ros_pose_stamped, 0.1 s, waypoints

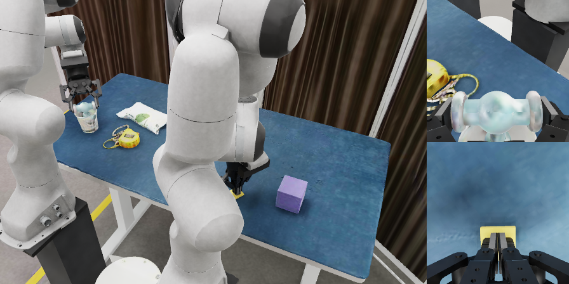R 319 -203 25, -1 -1 -100, -89 46 0, 1. L 331 407 111, -51 -58 -63, -75 66 0, 72. Camera -407 -507 856, 68 36 -64, 48 -88 1
right_pose: {position: {x: 0.3189, y: -0.2030, z: 0.0254}, orientation: {x: 0.519, y: -0.855, z: 0.002, w: 0.004}}
right_gripper: {position: 0.0014}
left_pose: {position: {x: 0.3306, y: 0.4073, z: 0.1114}, orientation: {x: 0.372, y: -0.824, z: 0.175, w: 0.391}}
left_gripper: {position: 0.0720}

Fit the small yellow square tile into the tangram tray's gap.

right_pose: {position: {x: 0.3189, y: -0.2030, z: 0.0257}, orientation: {x: 0.520, y: -0.854, z: 0.002, w: 0.005}}
right_gripper: {position: 0.0000}
left_pose: {position: {x: 0.3306, y: 0.4073, z: 0.1114}, orientation: {x: 0.373, y: -0.825, z: 0.175, w: 0.387}}
left_gripper: {position: 0.0850}
